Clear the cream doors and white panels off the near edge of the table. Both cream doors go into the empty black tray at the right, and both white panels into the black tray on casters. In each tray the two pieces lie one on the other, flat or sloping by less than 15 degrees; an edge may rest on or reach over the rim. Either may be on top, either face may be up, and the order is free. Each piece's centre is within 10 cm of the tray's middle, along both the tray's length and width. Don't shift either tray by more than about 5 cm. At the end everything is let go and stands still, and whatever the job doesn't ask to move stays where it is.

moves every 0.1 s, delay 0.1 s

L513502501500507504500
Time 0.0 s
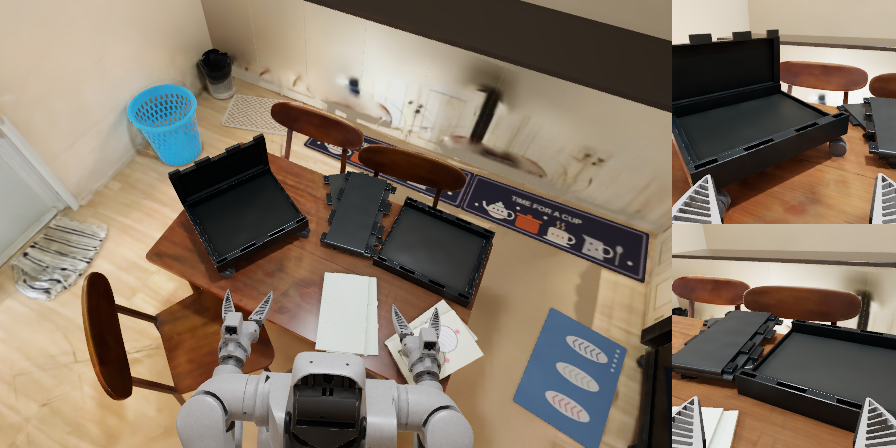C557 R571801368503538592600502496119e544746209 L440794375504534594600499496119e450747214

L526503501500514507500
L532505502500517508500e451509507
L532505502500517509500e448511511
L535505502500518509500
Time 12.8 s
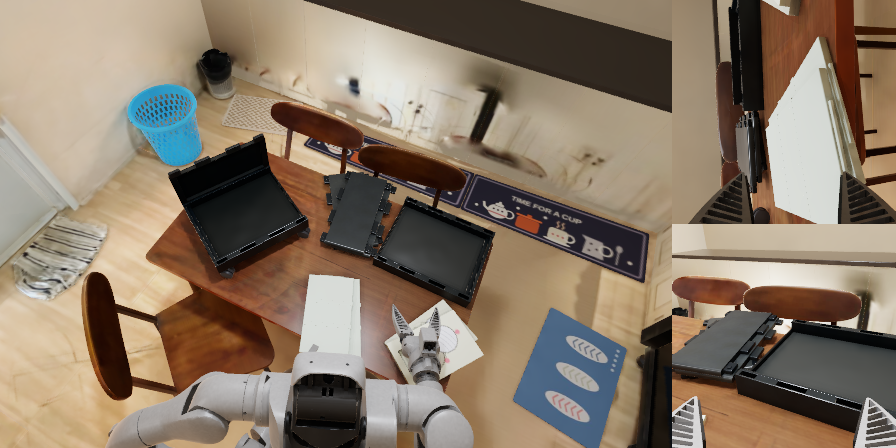C557 R571801368503538592600502496119e544746209 L492829339542533585484594471070e390766275

L495503493500497499500
L494502497501497500500
L494502497
L494502498501497500500
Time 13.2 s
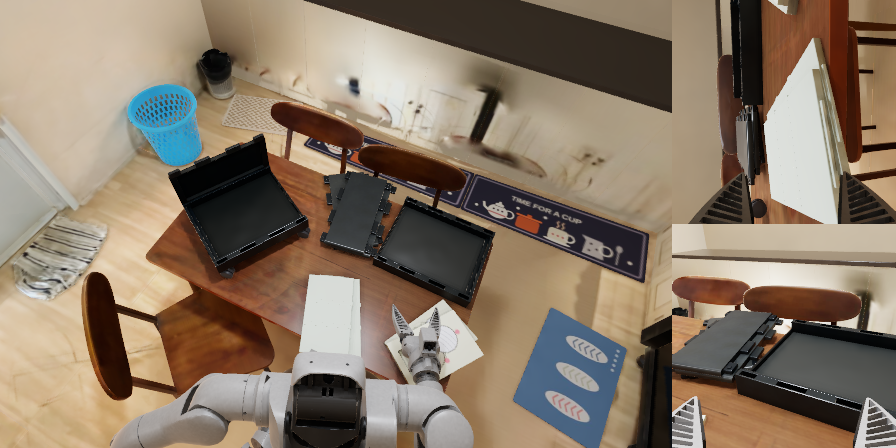C557 R571801368503538592600502496119e544746209 L491830336539532586486595471070e392767271

L494502498501497499500e502499487
L496502499e501498489
L500503494
L500501498
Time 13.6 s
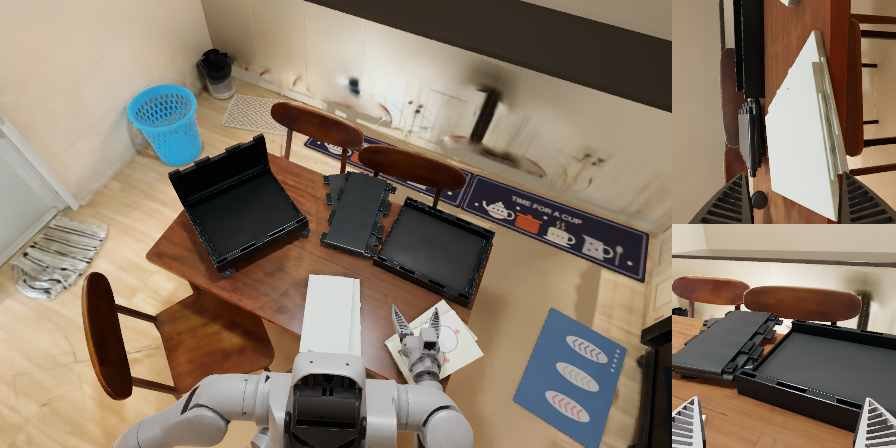C557 R571801368503538592600502496119e544746209 L489830336538531587487595472070e392767268

hold
hold
L500512504503500499500
L501524508507500497500
L504528511508500497500
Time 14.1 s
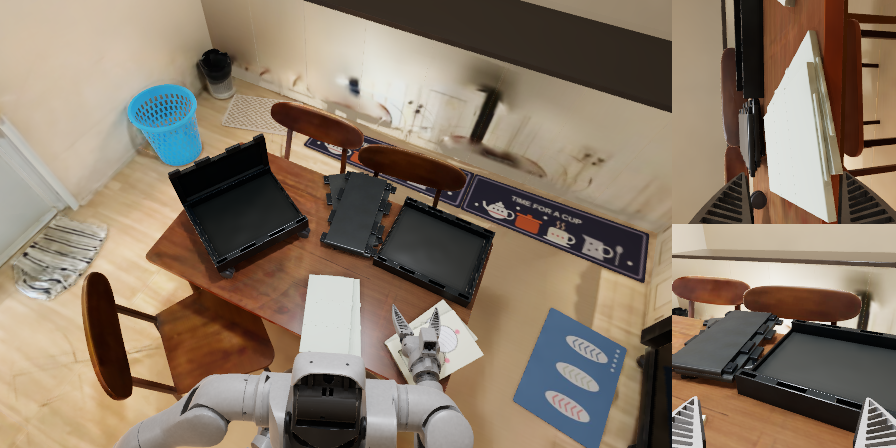C557 R571801368503538592600502496119e544746209 L489835337538526589489596476070e394769268

L506523511506500497500
L504513508504500498500
L504508510503500498500
L505507512503500498500
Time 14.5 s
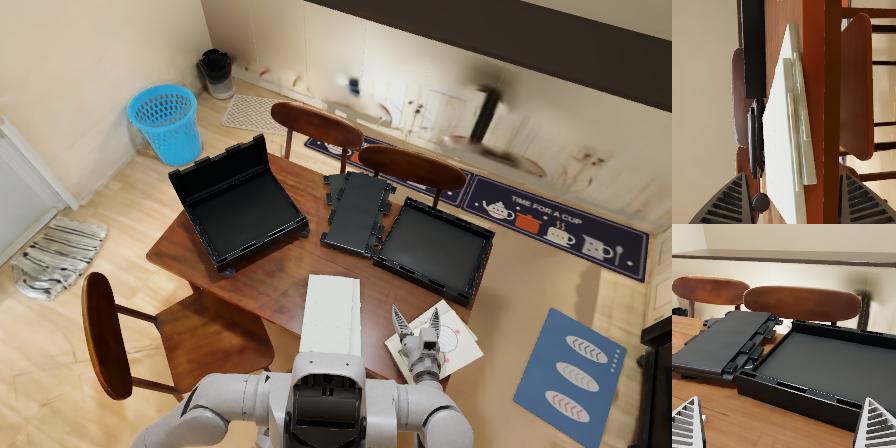C557 R571801368503538592600502496119e544746209 L490842340539519590492598482070e400774268

L505506512503500499500e509507496
L503503507e506503493
L504503502500500499500
L504503504
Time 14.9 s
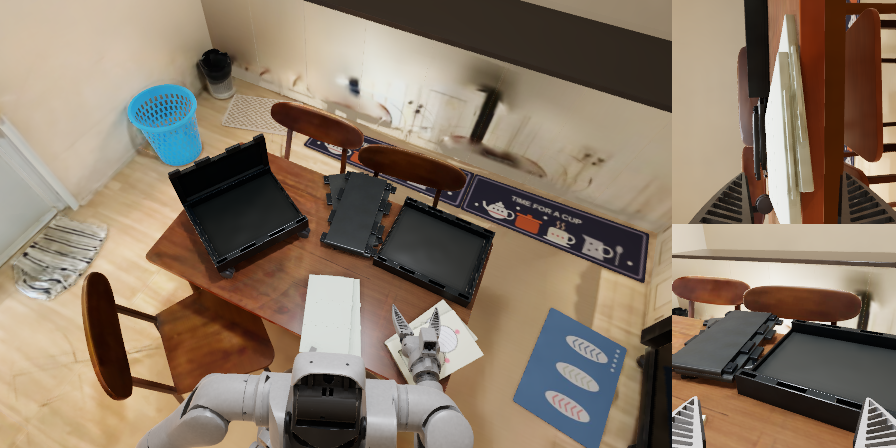C557 R571801368503538592600502496119e544746209 L492843343539517591493599485070e402776268

L503502506501500499500
L502501506
L502501506502499500500
L502501507e505503496
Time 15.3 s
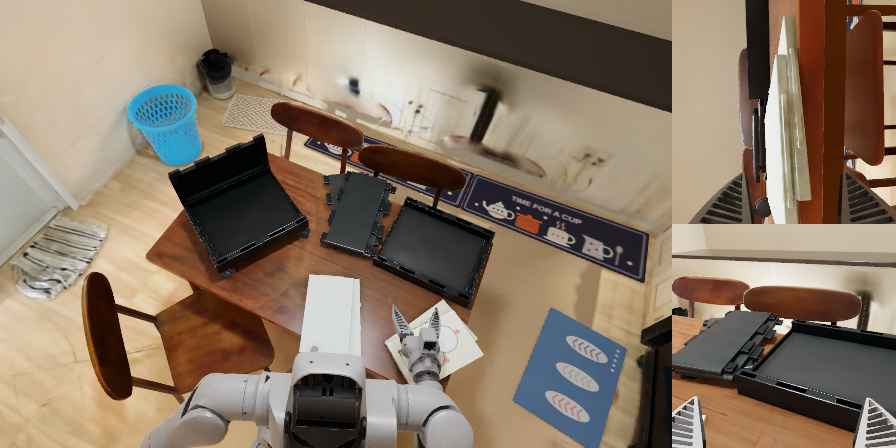C557 R571801368503538592600502496119e544746209 L493844345539515591493599486070e403777268

L502500507e503501495
L502501501
hold
hold
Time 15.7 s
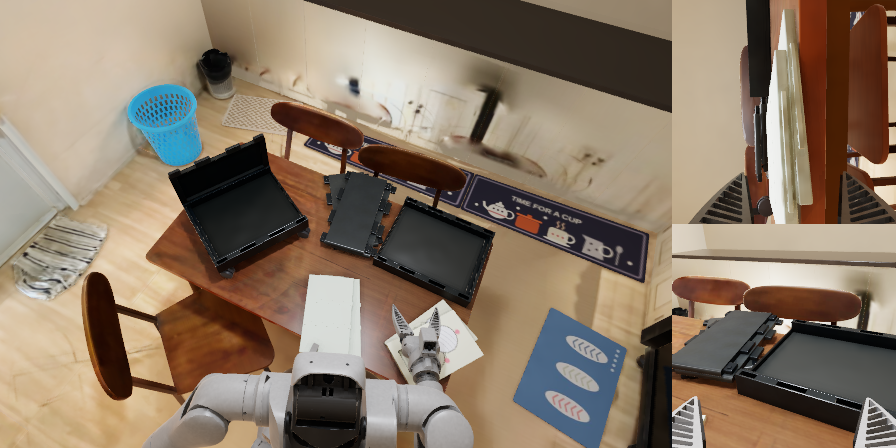C557 R571801368503538592600502496119e544746209 L493844346538514591493599487070e404777267

hold
hold
L501500500500501499460
L500500500500501499460
L499500501500500500460
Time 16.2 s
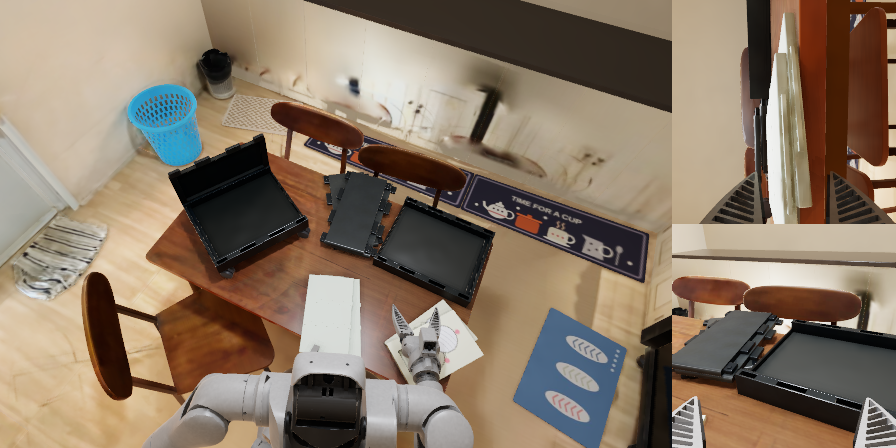C557 R571801368503538592600502496119e544746209 L493844346539514591494599487026e404777267

L499500501500499500474
L499500501500500500478
L500500501500500500478
L500501500500500500478
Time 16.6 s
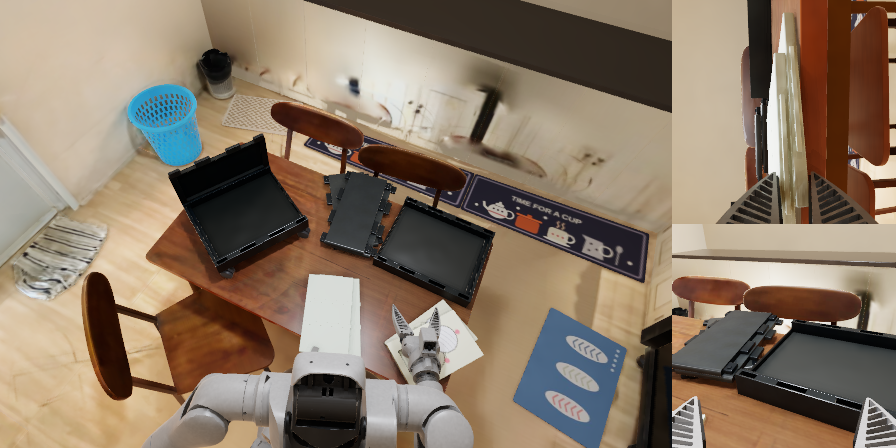C557 R571801368503538592600502496119e544746209 L493844346539514591494599488022e404777267

L501489501
L501477502
L504463507
L507455512501500500490
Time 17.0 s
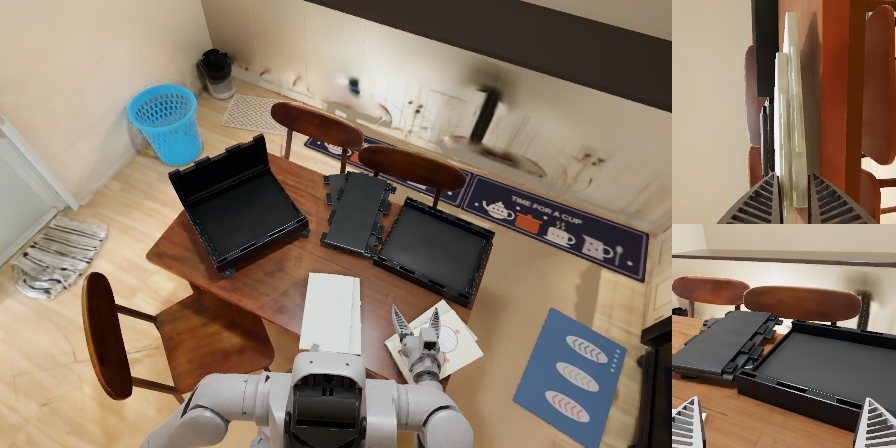C557 R571801368503538592600502496119e544746209 L494837348539515591494599486020e401775267

L509447518503500499490
L509446519503500499490
L509445521503500499490
L509444522503500498490e491491502
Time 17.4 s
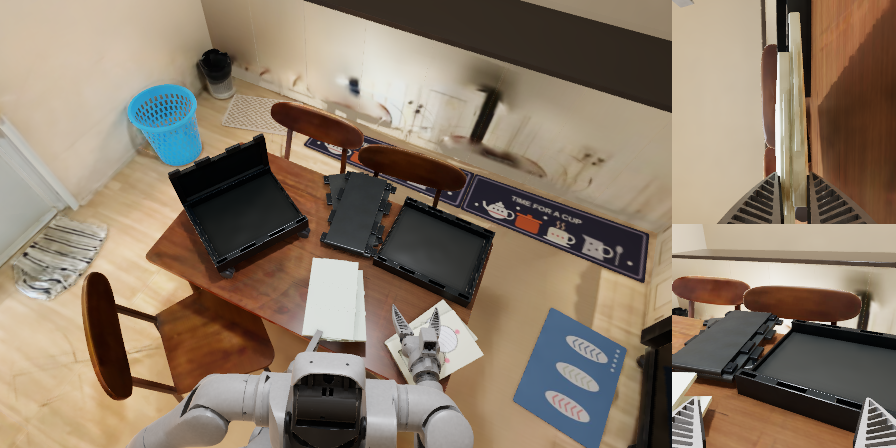C557 R571801368503538592600502496119e544746209 L497817356539513591494599489020e397772269

L505464513e495494498
L503487502
L502498498
L502497499
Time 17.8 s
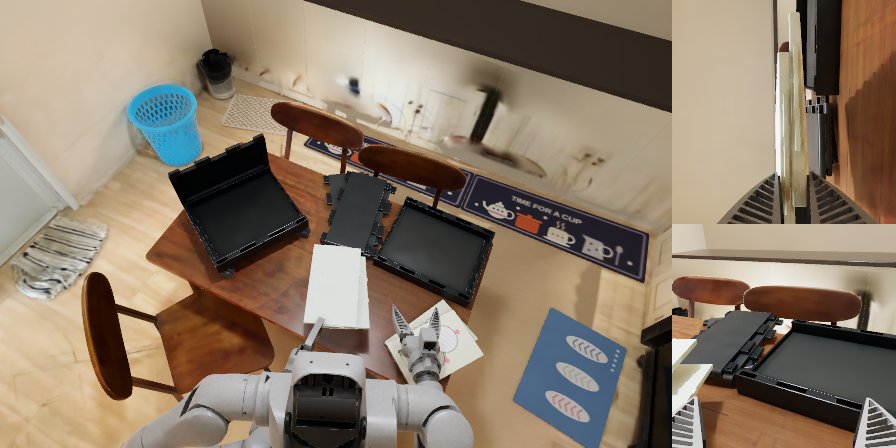C557 R571801368503538592600502496119e544746209 L498809359539511592495599490019e395770269

L502497499
L502497499
L501497500
L501498500
L501498500
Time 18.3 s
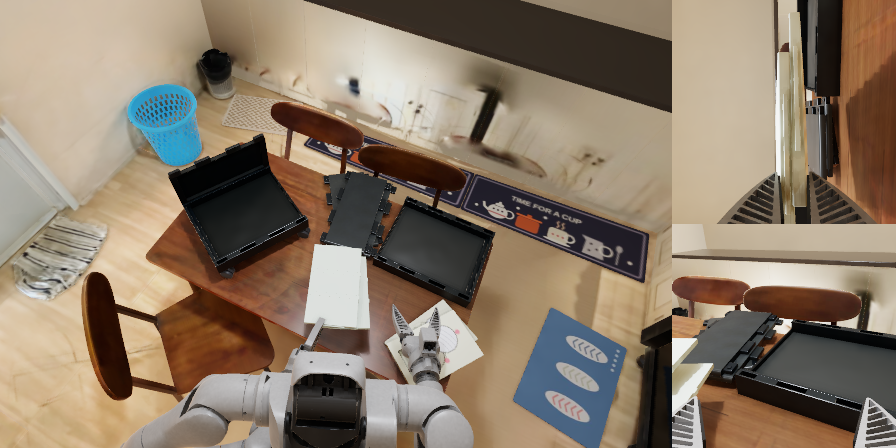C557 R571801368503538592600502496119e544746209 L498809359539511591495599490019e395770269

hold
hold
hold
L496488514501497499490
L491477528503494498490
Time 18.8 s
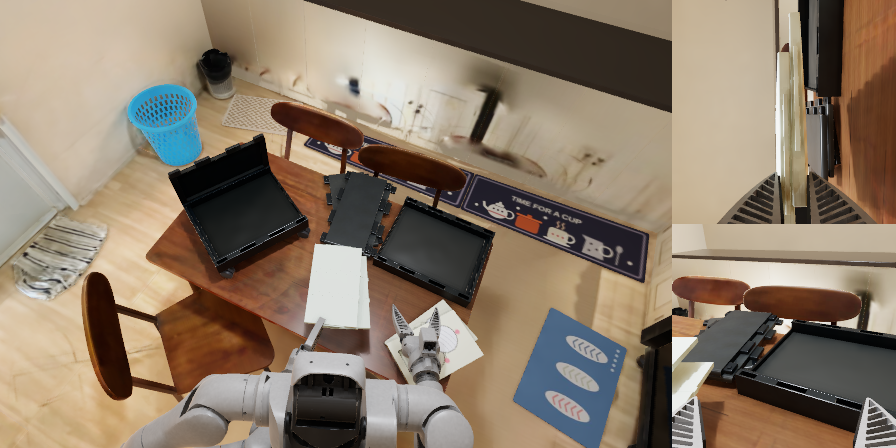C557 R571801368503538592600502496119e544746209 L498807360538510592496599490019e396771269

L480480534503491499490
L474491530501490499490
L471497528499489499490
L481499518499493500490
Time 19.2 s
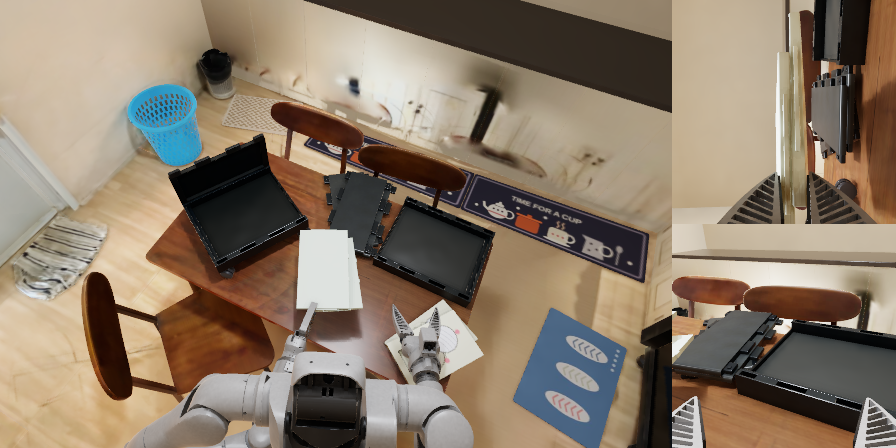C557 R571801368503538592600502496119e544746209 L489802372526508596499600492019e397772270

L481498518499493500490
L475498523499491499490e507505493
L470496528500489499490e509507492
L483502514499493499490
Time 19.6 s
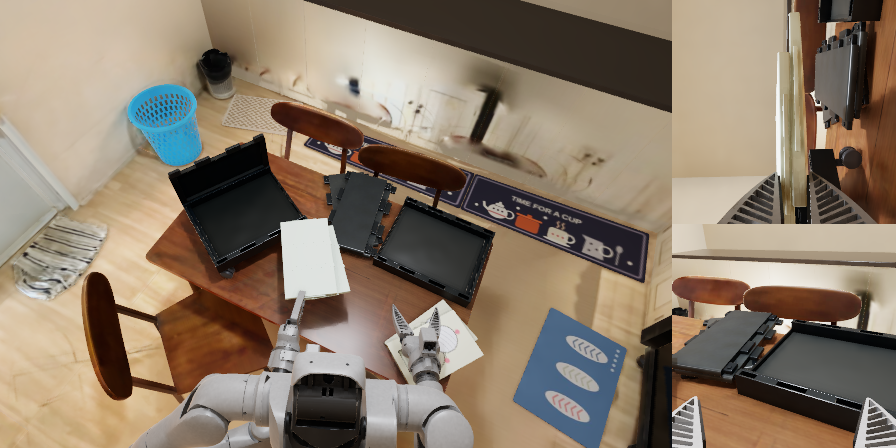C557 R571801368503538592600502496119e544746209 L480800380516508598501600492019e399774270

L482502515499493499490
L475500522499491499490
L470498527499489499490
L481499518499492500490e511507492
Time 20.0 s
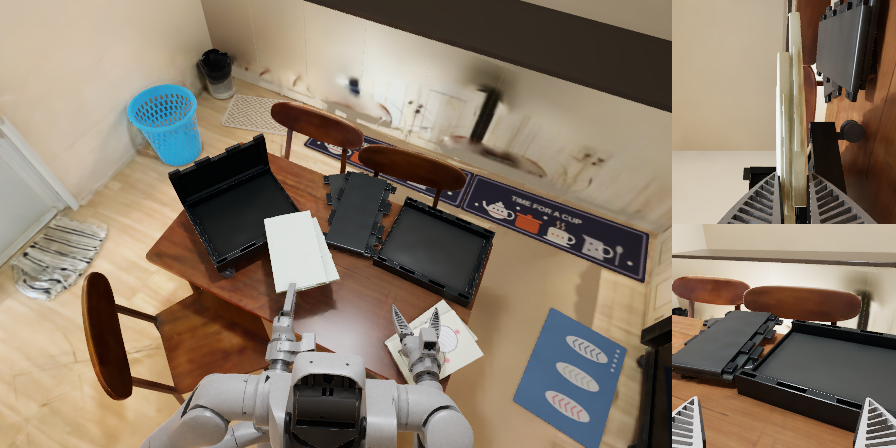C557 R571801368503538592600502496119e544746209 L472800387505509599503600491019e402776269

L481498518500493500490e512507490
L478501520499492499490
L473501525498490498490
L481499518499493499490
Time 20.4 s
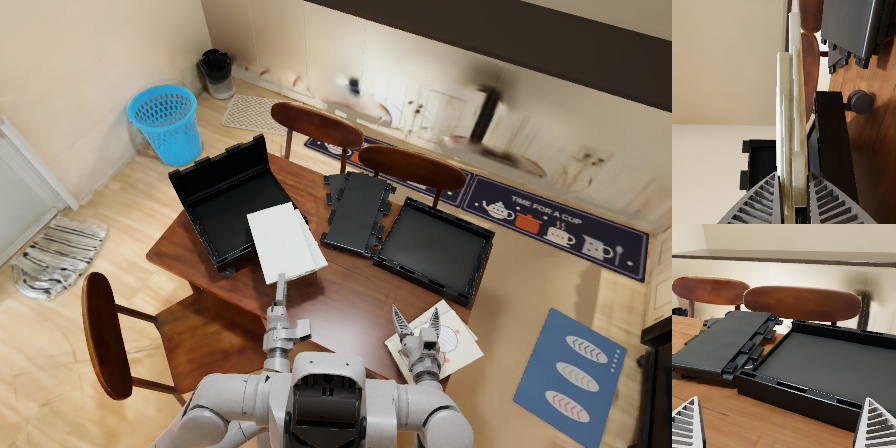C557 R571801368503538592600502496119e544746209 L463800395494510599505599490019e406779268

L482498519500495500490e508505498
L477501524499495500490e508505499
L475503526498494499490
L486503516499496499490
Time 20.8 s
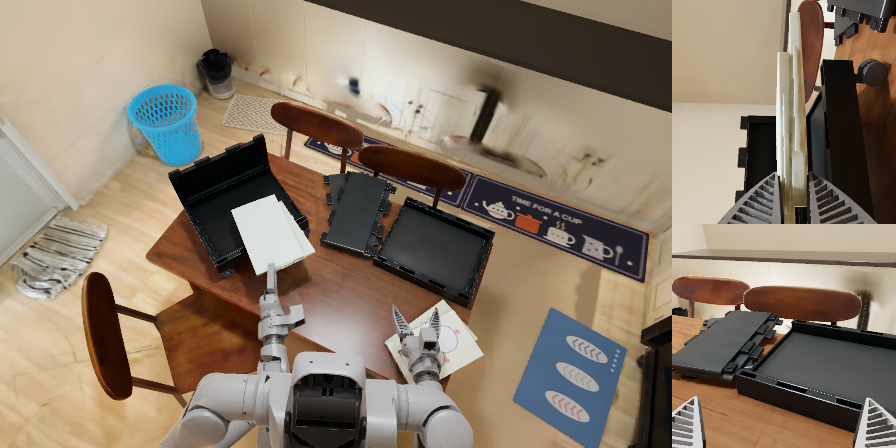C557 R571801368503538592600502496119e544746209 L455799403487511598506599490019e409781270

L485502519499497499490
L479505525498497500490
L476503530498498500490e497501512
L487503519e499501505
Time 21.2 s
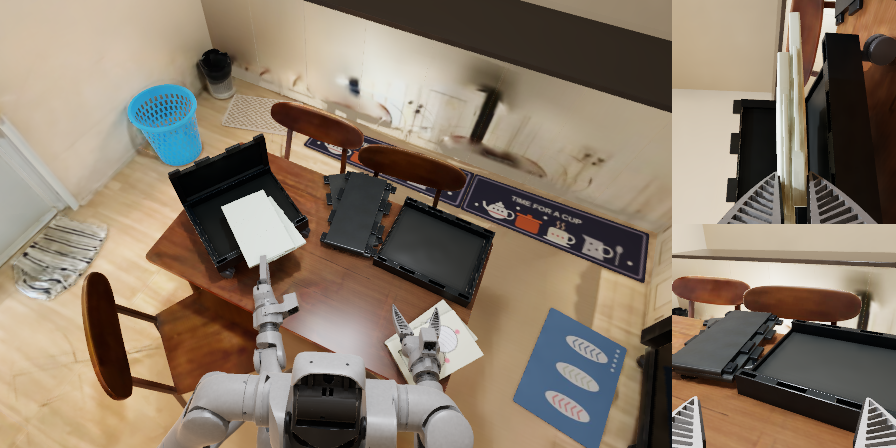C557 R571801368503538592600502496119e544746209 L446800412483513598507599488019e408782274

L488506518
L484510524497500499490
L482505525
L487508520498500500490
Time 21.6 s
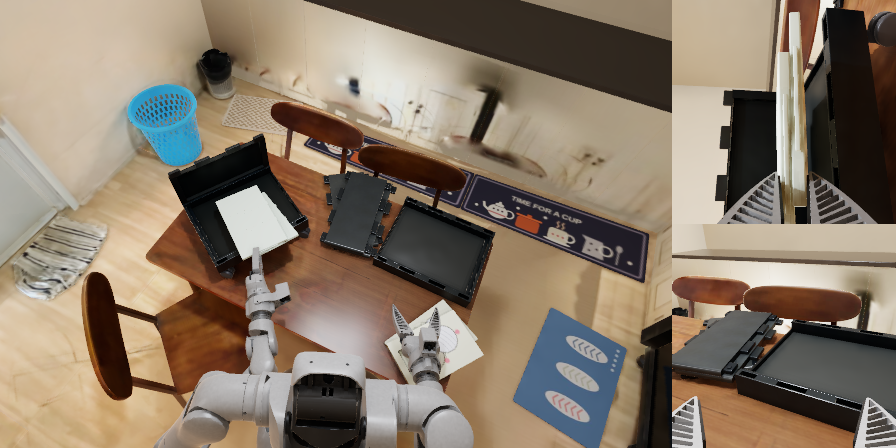C557 R571801368503538592600502496119e544746209 L441802420483516597509599486019e406781277

L489512516497500500490
L492509512
L495509507
L496511505498500500490
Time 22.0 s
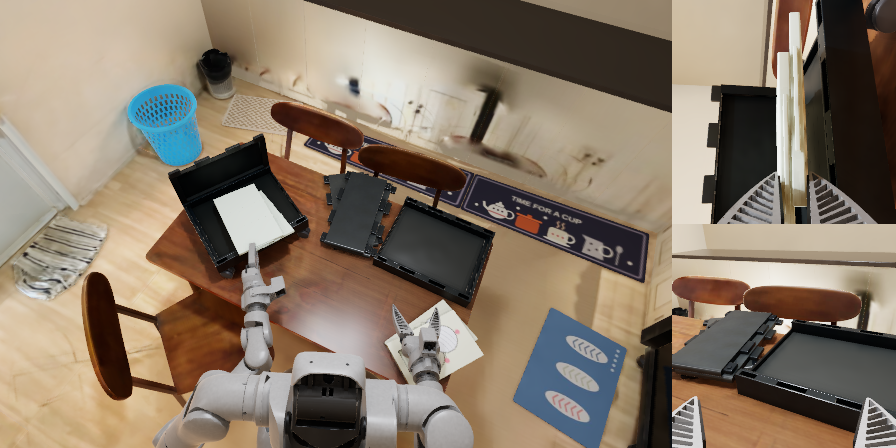C557 R571801368503538592600502496119e544746209 L438806424483518597508598484019e405781280

L496512504
L497510502
L498510501
L498510501497499499490
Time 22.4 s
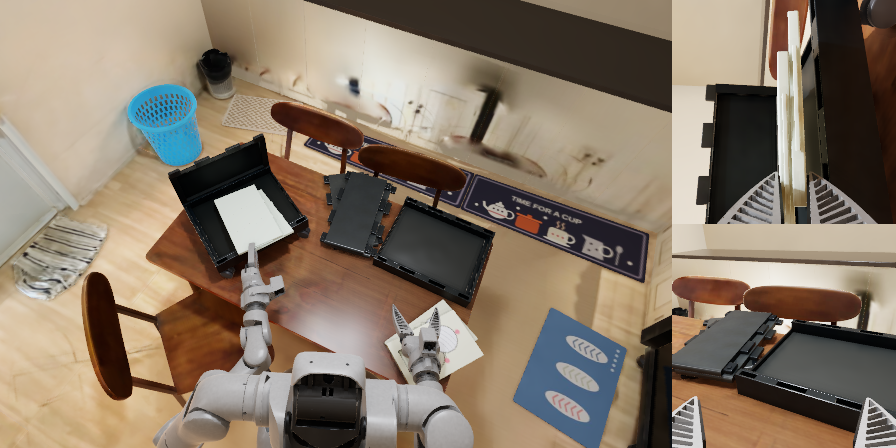C557 R571801368503538592600502496119e544746209 L437808425483518597508598483019e405781280

L498511501497499499490
L498510501
L498510501
L499511501
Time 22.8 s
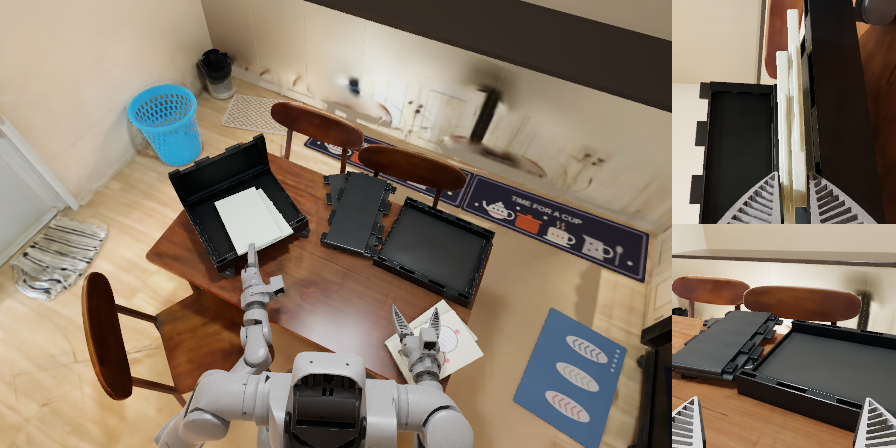C557 R571801368503538592600502496119e544746209 L436810426482520596509598482020e406781281

L499509500498500500490
L499507500
L499506500
L499505500
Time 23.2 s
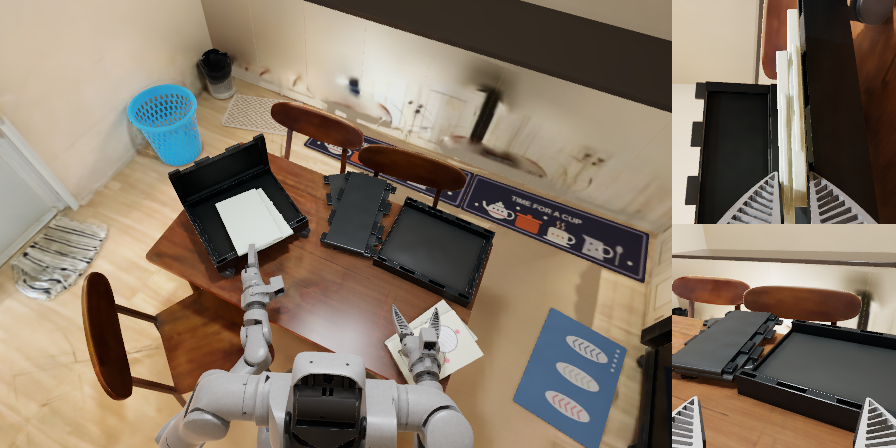C557 R571801368503538592600502496119e544746209 L436811426483520596509598481020e406781281

L499505499
L499505499
L499504499
L499504499
L499504499
L499503500
L499502500
hold
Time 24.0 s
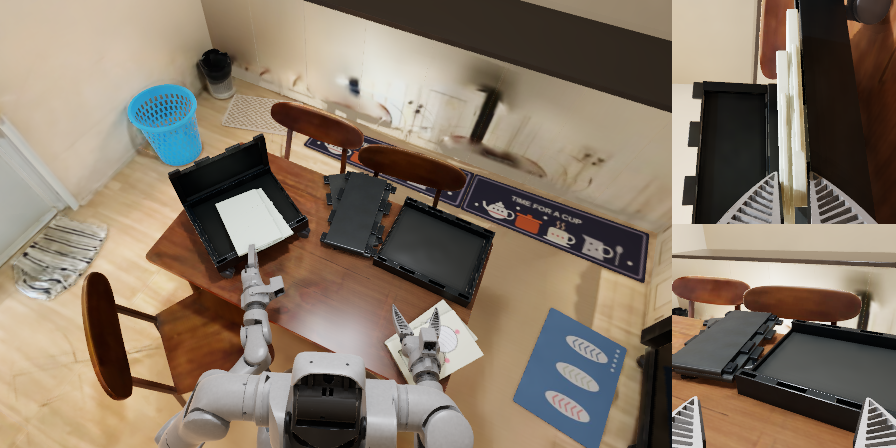C557 R571801368503538592600502496119e544746209 L436812426483521596509598480020e406781281

hold
hold
L500500500499500500528
L500500500500500500528
L500496501501500500524
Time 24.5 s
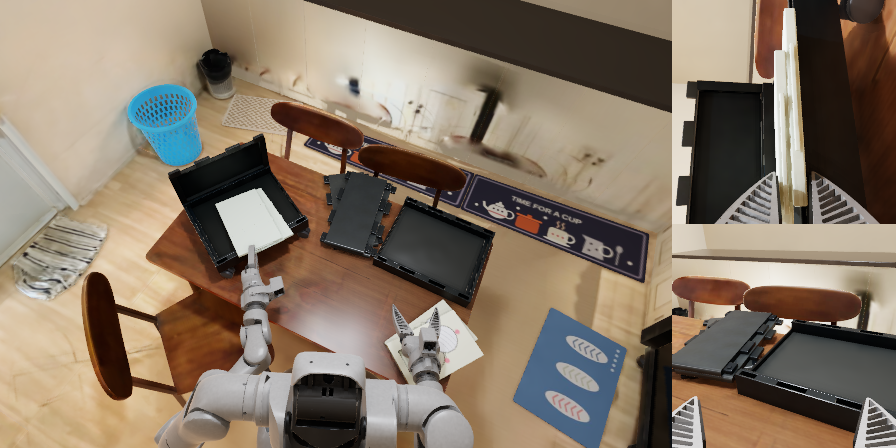C557 R571801368503538592600502496119e544746209 L436814426482523596509597479042e406781281

L501496501501500500505
L501497500
L501497500
L501498500
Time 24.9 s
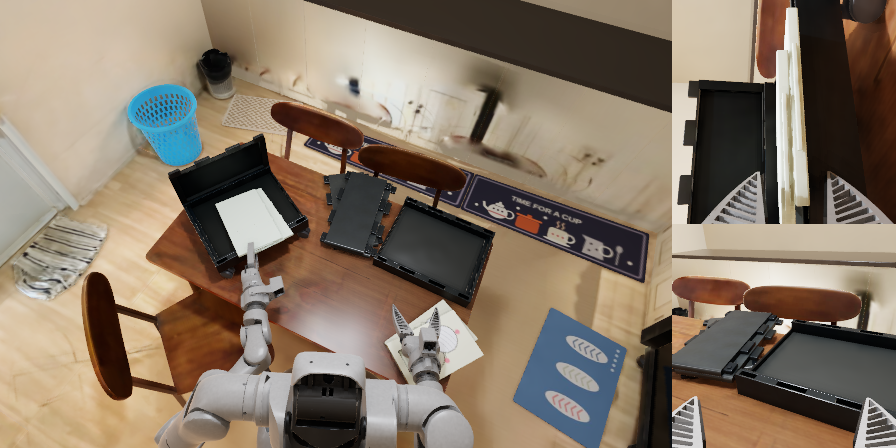C557 R571801368503538592600502496119e544746209 L436813426482522596509597479046e406781281

L502496489
L503494478
L504490470498502500500
L504486469496504501500
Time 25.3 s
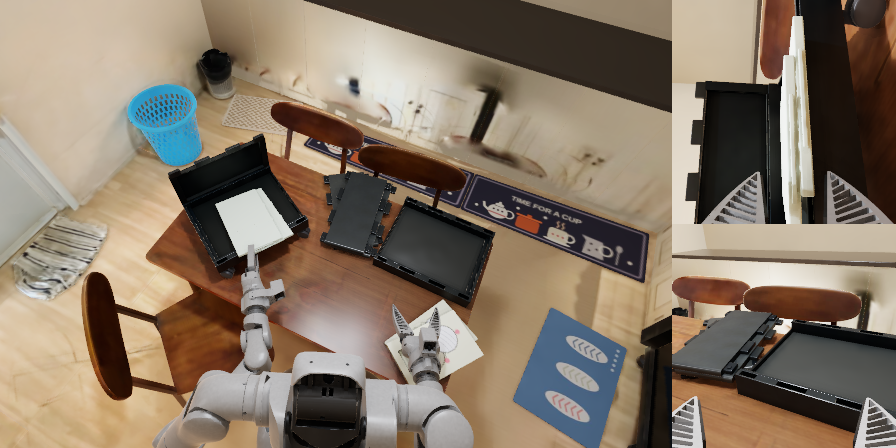C557 R571801368503538592600502496119e544746209 L438810419484522596509597479046e402778277

L503477469493508502500
L504473468491510503500
L507470467490512503500
L508472466489512503500
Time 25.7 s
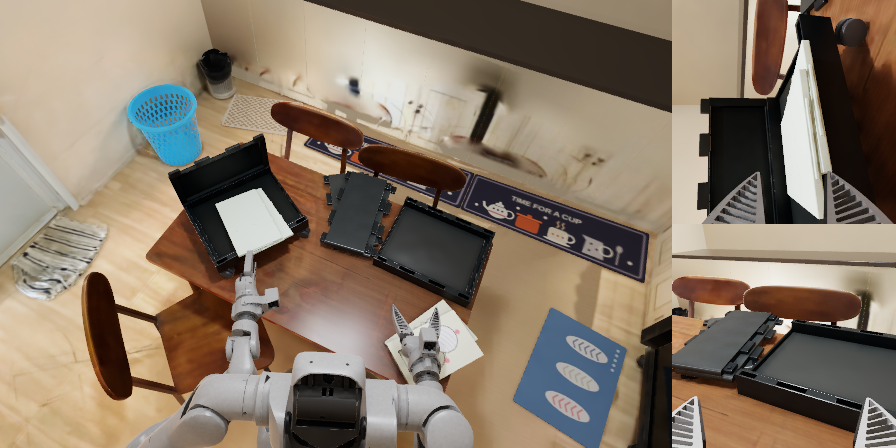C557 R571801368503538592600502496119e544746209 L438797409494532595504595468046e391766272

L510487477493508502500
L509503487497504501500e496491495
L503505496
hold
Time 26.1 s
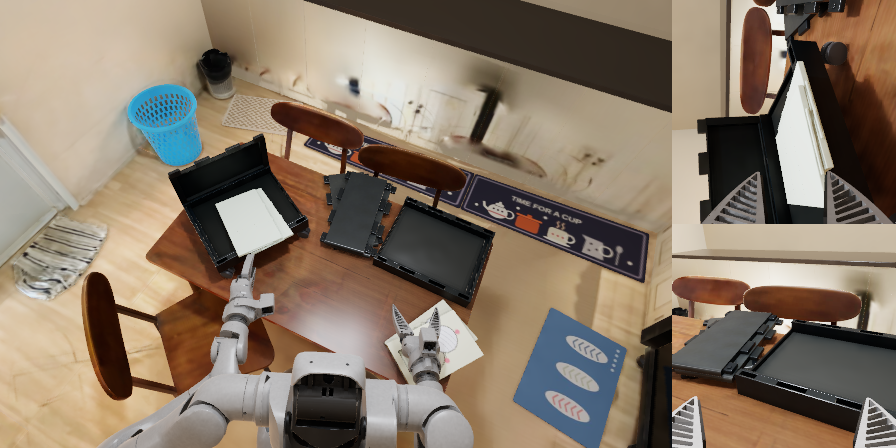C557 R571801368503538592600502496119e544746209 L441794403500537593500593463046e384755269

hold
hold
R513503508498500493500
R526506515496501485500
R518500514498501489500
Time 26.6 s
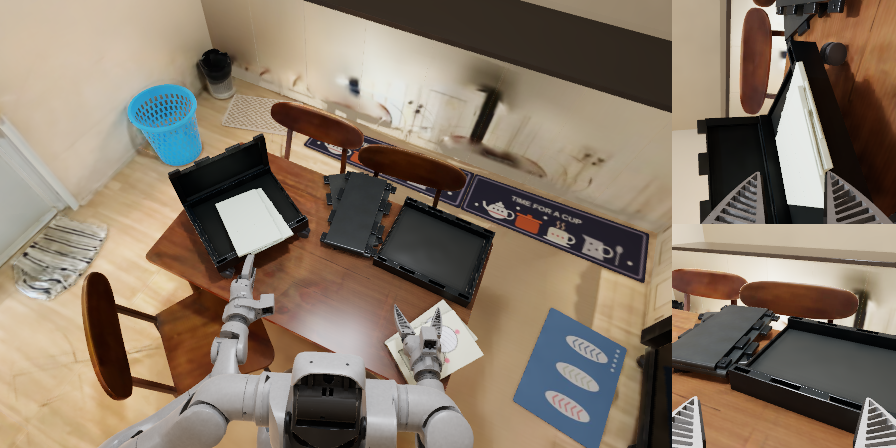C557 R576804370508541591600491495119e546750211 L441794403500537593500593463046e385755269

R517499515497500490500
R525503518495500485500
R519500514497500489500
R518499515497499490500
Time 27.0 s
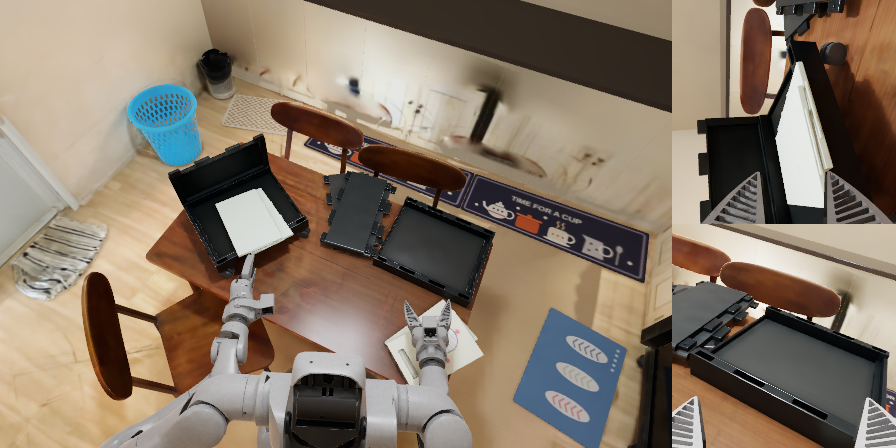C557 R584805376515543589597476496118e554762217 L441794403500537593500593463046e385755269

R526503518494499486500
R529503521493499484500
R528503521492498484500
R525506520490497485500
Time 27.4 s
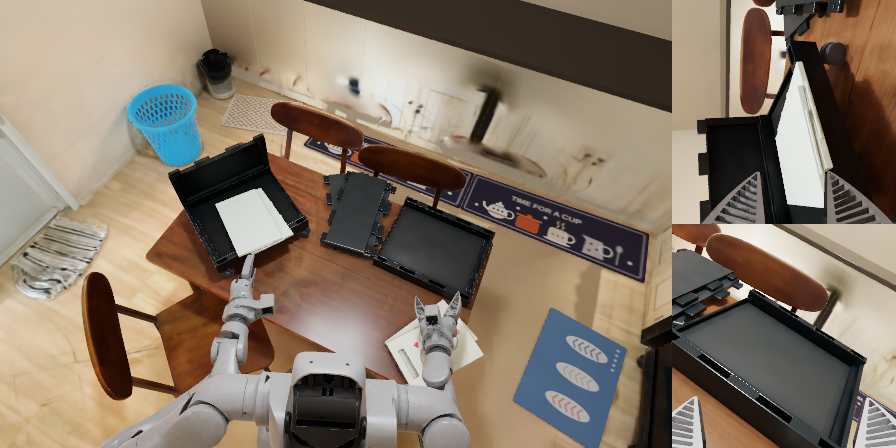C557 R595807382523548585590456500118e566773228 L441794403500537593500593463046e385755269

R524507519490496486500
R524507518489495486500
R524508516488495487500
R522507515488494488500
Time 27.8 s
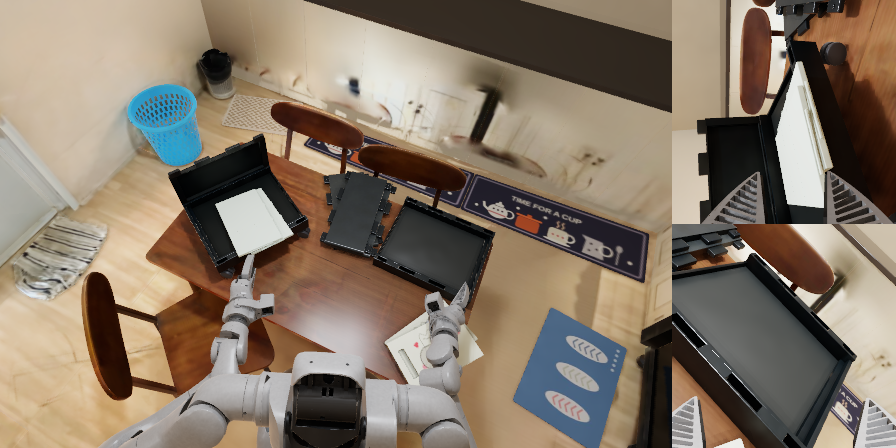C557 R604811388528556578580441514118e585779244 L441794403500537593500593463046e385755269

R521507514488493488500
R519510512486492489500
R519510511486492490500e521500533
R517511510486492492500e522496533
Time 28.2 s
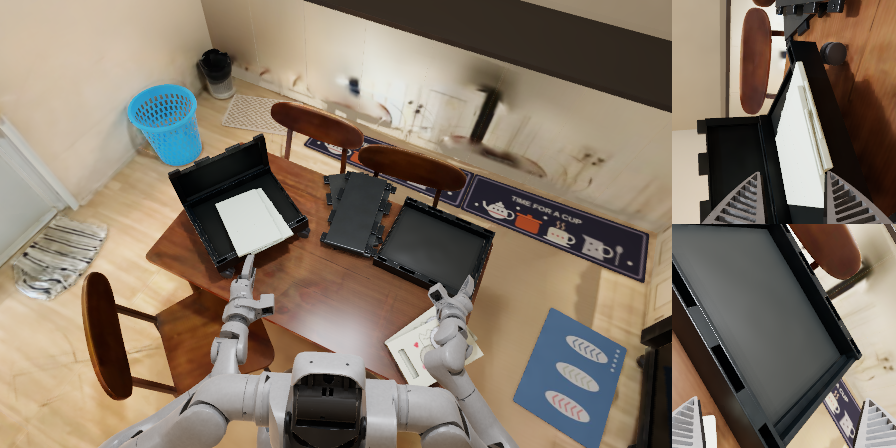C557 R612815392529565570568434533118e602777259 L441794403500537593500593463046e385755269

R517513510485491492500e531487534
R519510512486490492500
R519509512486490493500
R517508510488490494500
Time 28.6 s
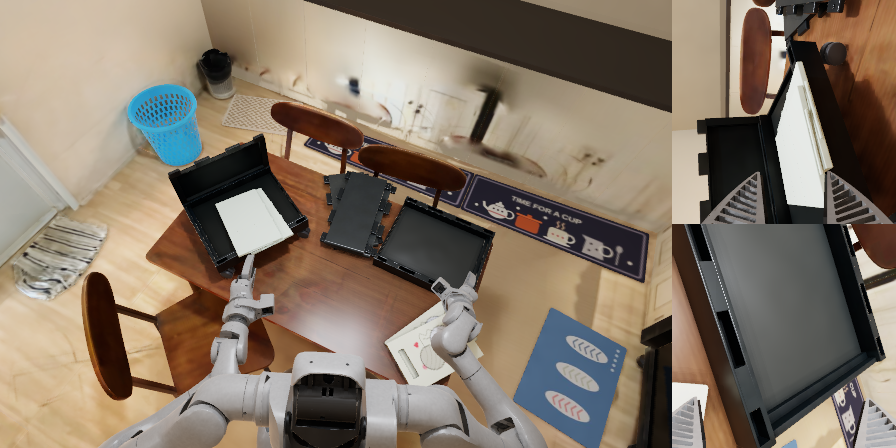C557 R618822395527576559556438555118e611772270 L441794403500537593500593463046e385755269

R515506509490491494500e515487517
R512506507492493496500e510491514
R508502506496496498500
R506502504496496498500
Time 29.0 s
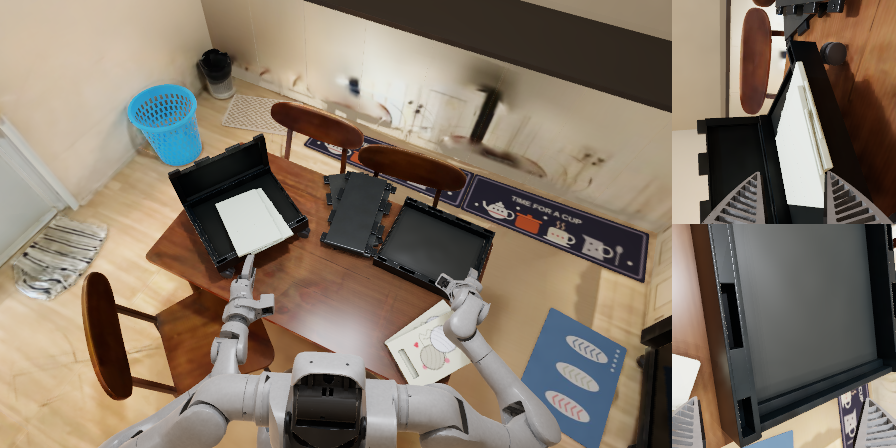C557 R622824398526580553546441566118e617767276 L441794403500537593500593463046e385755269

R505503503496496499500
R505503503496497499500
R505502503496497499500
R505502504497497499500
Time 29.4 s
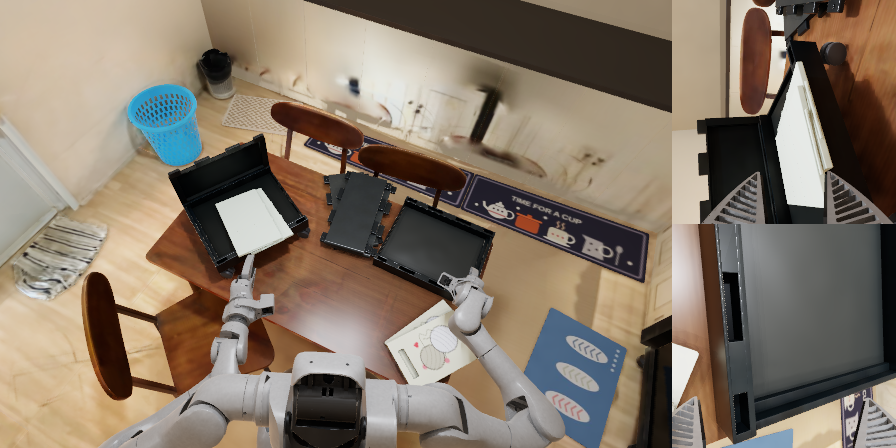C557 R624826399525583550542444572118e619764279 L441794403500537593500593463046e385755269

R505502503497497499500
R504503502497497499500e508489507
R503502502498498499500e508489506
R503499502
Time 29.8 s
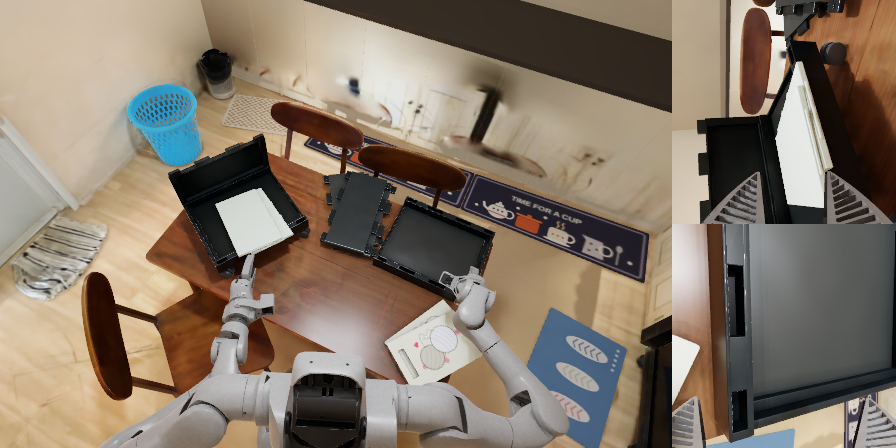C557 R625827400524585548538447575118e621762280 L441794403500537593500593463046e385755269

R501499501
hold
hold
R501510502
R502520503
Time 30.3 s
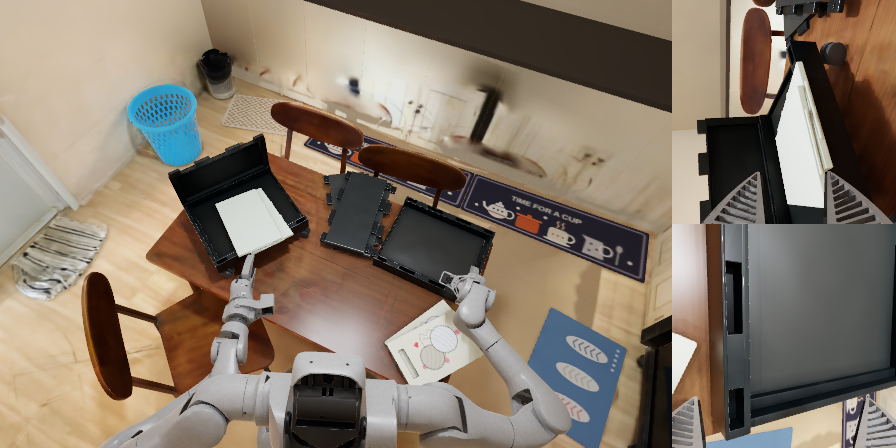C557 R625828400525584547538446575118e621762281 L441794403500537593500593463046e385755269

R502521503
R501517503
R501513502
R501510502
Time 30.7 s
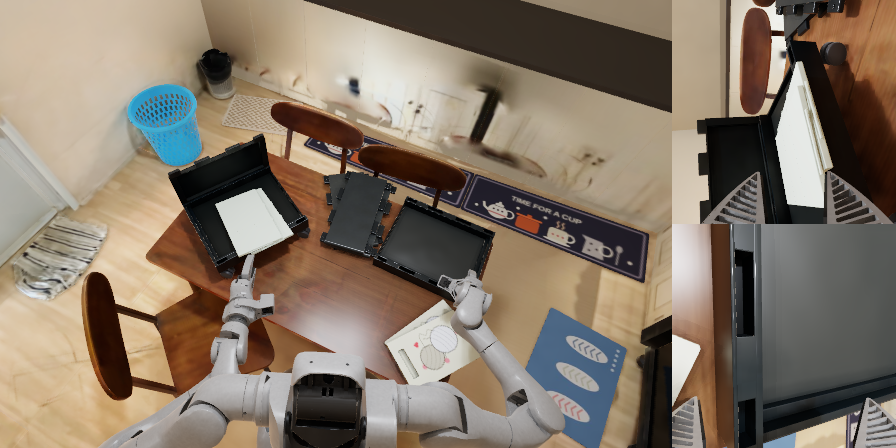C557 R626836401525585547538447575118e619765280 L441794403500537593500593463046e385755269

R501510501
R500510501
R500510501
R500510501
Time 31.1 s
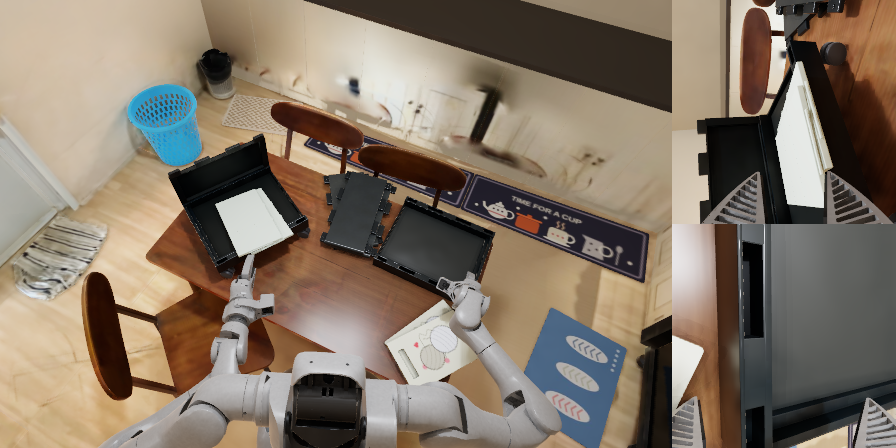C557 R626840401525585547538447575118e617766280 L441794403500537593500593463046e385755269

R496506500
R492502498
R489501496
R487502494
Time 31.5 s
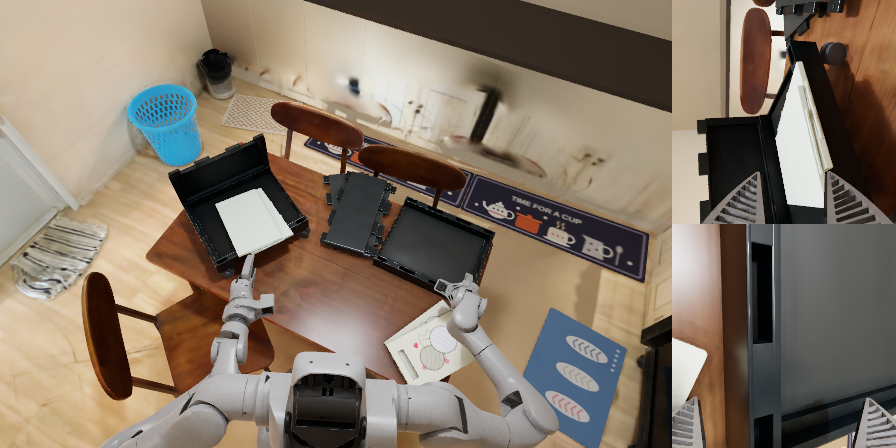C557 R624841400525584548538446575118e617767279 L441794403500537593500593463046e385755269

R485502493
R483503491
R483504490
R482503491
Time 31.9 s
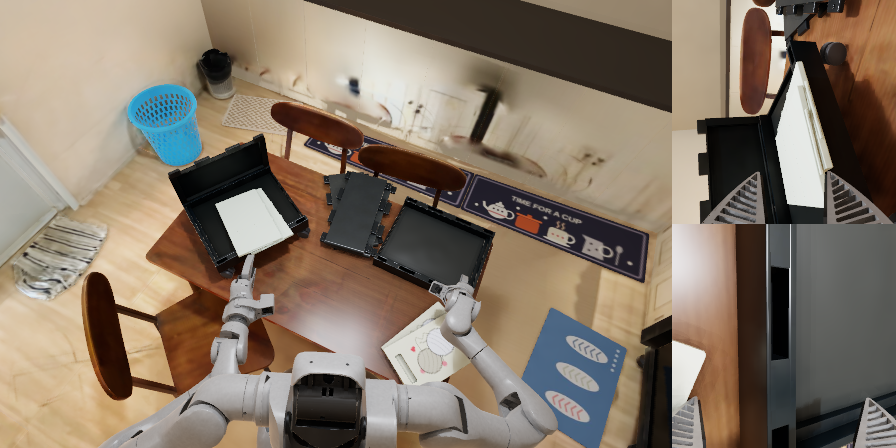C557 R619841398526584548538445575118e616768279 L441794403500537593500593463046e385755269

R482503491
R482503491
R484502492e494507498
R486501493e494507498
